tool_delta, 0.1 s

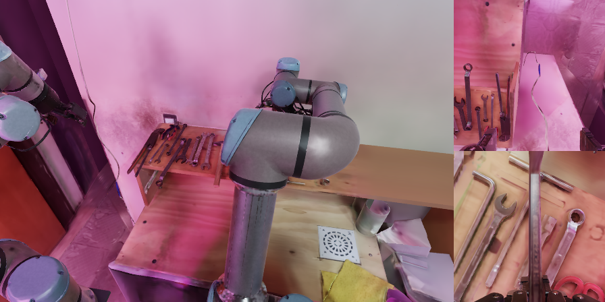R 203 656 876, 0 100 1, -97 0 -26, 16. L -471 453 687, 5 88 48, -99 -1 11, 88. Camera 1029, 0 63 77, 100 0 0

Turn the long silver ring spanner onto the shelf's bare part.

R536397508500500475484
